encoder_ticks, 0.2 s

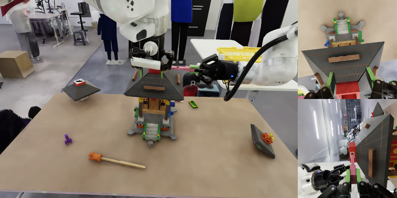R joints -2 -1 2 -132 94 94 -39, 514 -148 301, 10 100 0, 1 0 -100, 13. L joints -64 -6 16 -107 13 112 134, 432 17 310, 24 -2 -97, 7 100 0, 67. Camera -101 18 577, 82 1 -57, 3 -100 2
2022,2034,2067,549,3122,3121,1600,13,1323,1979,2235,835,2192,3319,3575,67

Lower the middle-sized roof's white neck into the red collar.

2022,2034,2067,549,3122,3121,1600,0,1340,1970,2245,873,2209,3275,3564,68
